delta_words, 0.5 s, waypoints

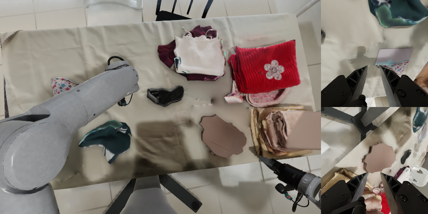R 461 749 -122, -42 82 38, -69 -56 46, 29. L -163 778 167, -31 95 8, -86 -24 -45, 28. Camera 901, 6 99 12, 100 -6 0

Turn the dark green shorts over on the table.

R close 1 L right 48 down 30 near 151 tipnear 1 ccw 22 tipright 18 open 1
